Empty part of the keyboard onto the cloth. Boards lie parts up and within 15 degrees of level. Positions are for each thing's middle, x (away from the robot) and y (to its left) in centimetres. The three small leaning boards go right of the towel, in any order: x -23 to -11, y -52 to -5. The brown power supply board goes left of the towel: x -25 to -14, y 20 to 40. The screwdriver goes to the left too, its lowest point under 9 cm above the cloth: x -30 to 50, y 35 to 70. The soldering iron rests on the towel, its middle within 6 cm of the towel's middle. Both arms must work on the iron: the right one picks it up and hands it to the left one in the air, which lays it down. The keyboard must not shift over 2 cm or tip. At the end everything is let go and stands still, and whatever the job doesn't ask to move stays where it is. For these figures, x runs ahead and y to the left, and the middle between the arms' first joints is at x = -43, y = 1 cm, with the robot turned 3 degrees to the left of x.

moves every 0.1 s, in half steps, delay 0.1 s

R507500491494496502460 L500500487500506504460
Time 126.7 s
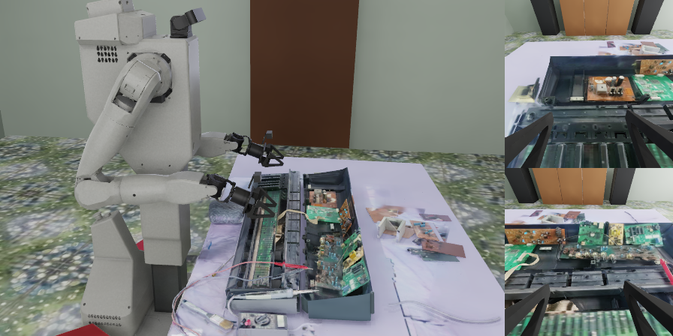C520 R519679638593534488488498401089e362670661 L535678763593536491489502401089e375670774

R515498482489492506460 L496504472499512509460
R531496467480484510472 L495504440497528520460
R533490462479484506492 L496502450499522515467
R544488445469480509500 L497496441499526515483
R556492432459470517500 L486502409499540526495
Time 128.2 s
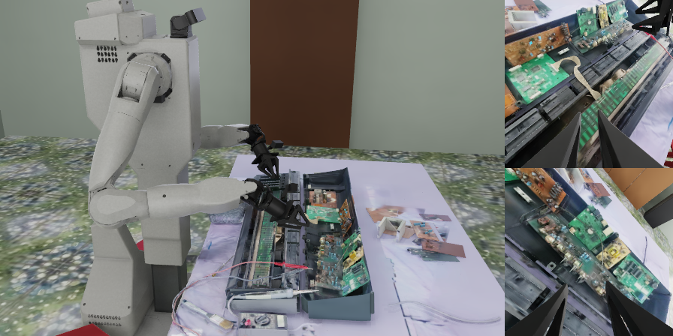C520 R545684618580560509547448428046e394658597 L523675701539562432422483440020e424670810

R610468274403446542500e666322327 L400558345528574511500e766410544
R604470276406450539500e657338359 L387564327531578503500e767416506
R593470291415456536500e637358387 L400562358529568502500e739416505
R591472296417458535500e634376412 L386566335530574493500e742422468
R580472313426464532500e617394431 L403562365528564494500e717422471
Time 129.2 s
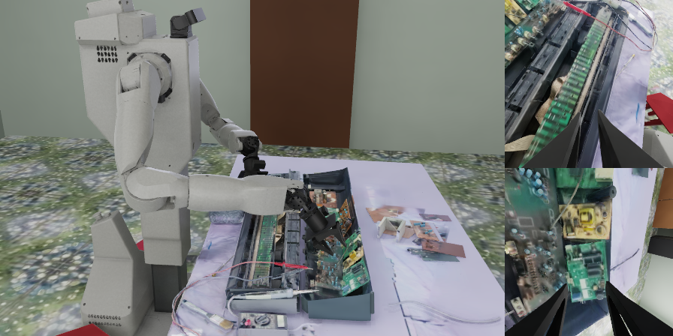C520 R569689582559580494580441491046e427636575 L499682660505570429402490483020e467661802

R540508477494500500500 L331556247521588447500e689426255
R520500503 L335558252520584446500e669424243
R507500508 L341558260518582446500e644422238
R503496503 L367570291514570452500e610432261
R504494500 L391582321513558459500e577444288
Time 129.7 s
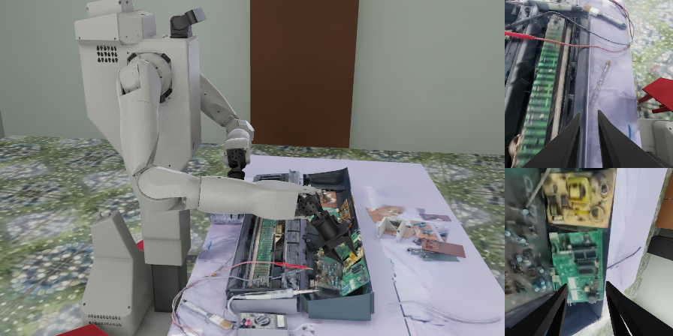C520 R573691579559581492580441493046e433637578 L483687634497573432401505510020e483656780

R503494501 L419584357511544466500e549458328
R502494499 L444580390507532474500e525474367
L465566423506520483500e506488406
L485548454504510492500e493500447
L494524485
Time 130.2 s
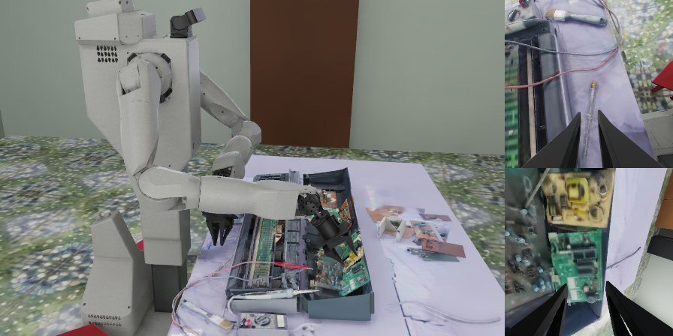C520 R574691579559581492580441493046e433637578 L471700612494578437407519532020e491651756

L503516503
L504512505
L502510506
L501510504
L501508504
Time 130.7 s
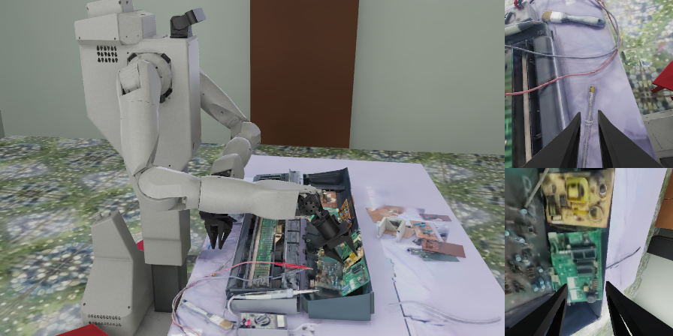C520 R574691579559581492580441493046e433637578 L470701611494578437408519533020e490652754

L501506502
hold
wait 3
R506508500 L499514496
R510516498 L499528492
R518526497497500499500 L500552483
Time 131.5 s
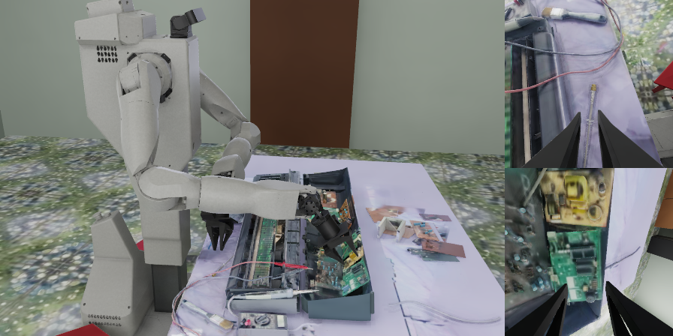C520 R574691579559581491580441493046e434637578 L472704611494578437407519532020e489652754

R524536502 L495566476e459530477
R521534505 L492558477e456532478
R518524504 L483548483
R517516500 L490530485
R515512501 L499516481
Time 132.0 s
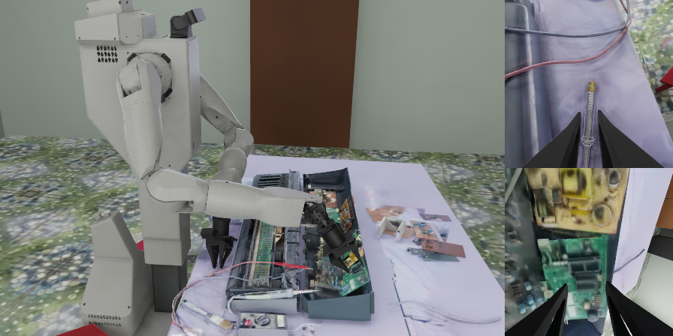C520 R578698578559580491580441494046e438640582 L471718608494578438407518533021e482658750

R510510498 L501508487e474516493
R505508502 L502504493e471520498
R502506506 L491510499500498500491
R501502504 L490510502500500500491
R501502502497500499460 L497504499500500500483
